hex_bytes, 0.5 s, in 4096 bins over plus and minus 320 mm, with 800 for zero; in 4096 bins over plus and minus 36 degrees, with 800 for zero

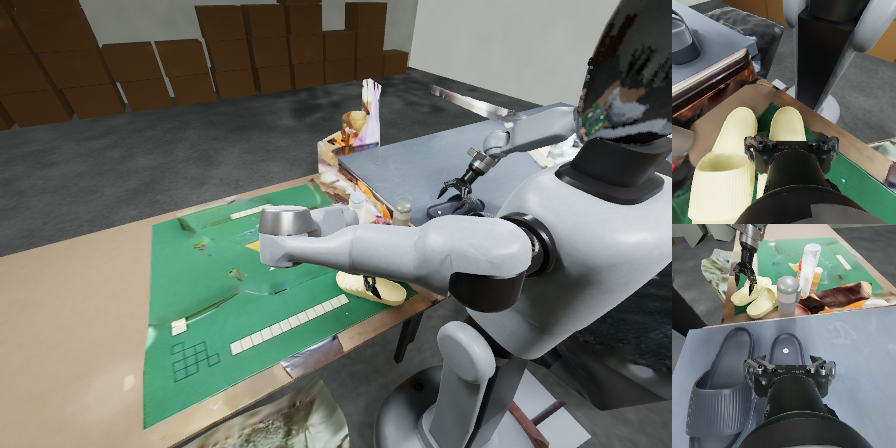R 450 694 947, -53 83 -18, -31 0 95, 101. L 173 807 616, 52 83 -21, -37 0 -93, 102. Camera 850, 0 64 77, 100 0 0

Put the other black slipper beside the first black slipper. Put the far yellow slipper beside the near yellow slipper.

8AE7FD6367FD8058020008AF7F9633800801804000
